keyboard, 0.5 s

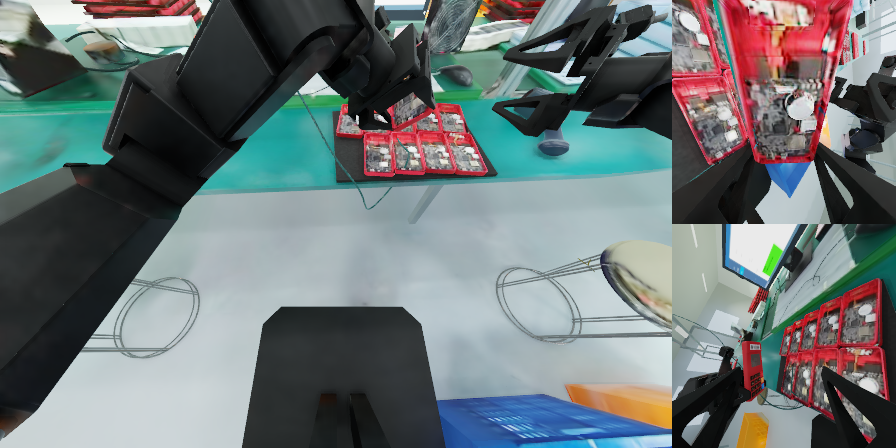R 276 150 347, -67 27 69, 51 85 16, 91. L 119 174 305, 75 65 15, 66 -70 -26, 63. Base. Camera 305, 0 87 50, 100 0 0

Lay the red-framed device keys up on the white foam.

R> a51 f7 s22 i4 q6 j11 L> d3 r11 s9 i3 l13 x23 B 0 0 -0.1
